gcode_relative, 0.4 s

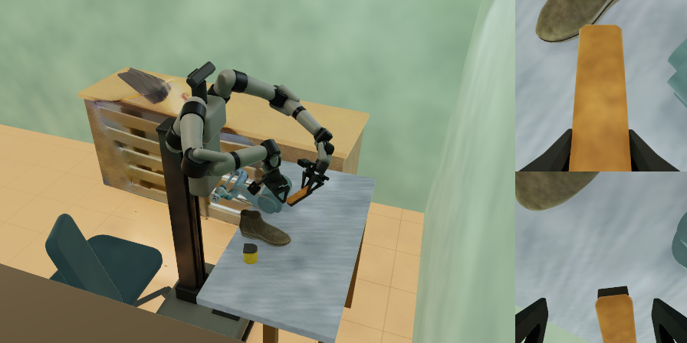R 351 -97 167, 23 10 -97, -68 73 -9, 65. L 431 12 143, -34 -58 -74, -78 62 -13, 33. Camera 743 -1456 1250, -28 78 -56, 94 34 0

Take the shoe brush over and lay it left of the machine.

T1 G91 G1 X-25.0 Y-59.6 Z40.3 A-1.2 B8.1 C-19.6 S66.0
T2 G91 G1 X-6.6 Y109.4 Z-11.9 A-3.9 B7.1 C13.0 S21.8
